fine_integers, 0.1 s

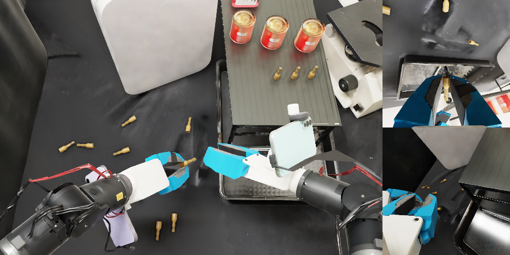R 290 -81 197, 51 71 -49, 41 -70 -58, 26. L 273 -7 147, 47 -48 -74, 87 42 27, 11. Camera 47 -20 886, 40 -1 -92, 1 -100 2
29026,-8138,19697,-21978,-2395,-8582,2615,27347,-723,14709,13852,19827,-1739,1067

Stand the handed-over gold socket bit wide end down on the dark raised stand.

27960,-6685,19487,-21506,-2537,-7862,2730,27860,-1025,15778,11094,21223,-3087,0
